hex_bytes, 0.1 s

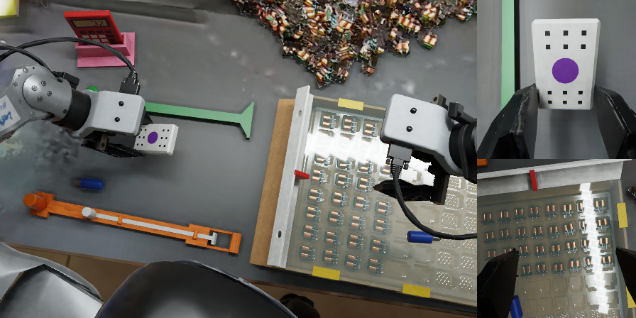R 181 583 143, -48 87 12, 28 2 96, 78. L -135 674 190, 61 78 -9, -18 3 -98, 42. Camera 724, 0 97 23, 100 0 0

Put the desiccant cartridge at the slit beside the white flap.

8008008008008008000028377F7834800800800A10
